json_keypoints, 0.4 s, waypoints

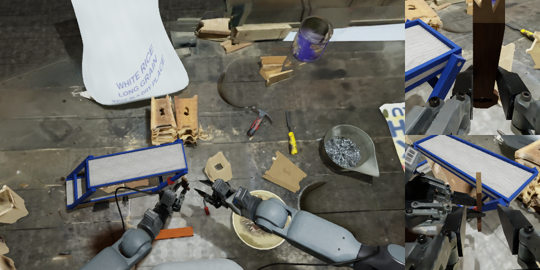R 416 -19 340, 50 71 -50, 82 -58 0, 34. L 451 33 261, 77 -55 -34, -57 -82 3, 22. Camera 68 -4 1494, 43 -3 -90, -5 -100 1
{"right": {"points": [355.7, -104.5, 400.0, 393.6, -3.9, 340.1, 437.8, -35.1, 340.1]}, "left": {"points": [358.7, 98.1, 301.9, 438.7, 15.7, 261.6, 462.5, 49.8, 260.5]}}

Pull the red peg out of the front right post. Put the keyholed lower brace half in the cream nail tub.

{"right": {"points": [387.7, -58.7, 366.9, 424.9, 42.5, 307.6, 469.1, 11.4, 306.9]}, "left": {"points": [358.8, 98.3, 301.9, 443.6, 22.6, 261.4, 457.7, 42.9, 260.7]}}
